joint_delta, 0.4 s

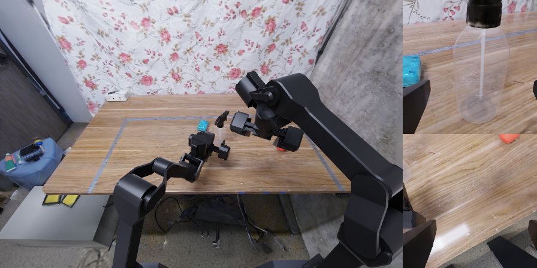R joints 25 102 113 -86 22 51, 355 -157 256, 37 -23 -90, -49 -87 2, 76. L joints -28 125 65 46 0 -1, 511 -24 87, 86 -46 -24, -47 -88 1, 85. Camera 10 33 644, 69 1 -72, -1 -100 -2

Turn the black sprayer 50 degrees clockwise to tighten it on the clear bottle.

R500500500500500500499 L500487497489500500501
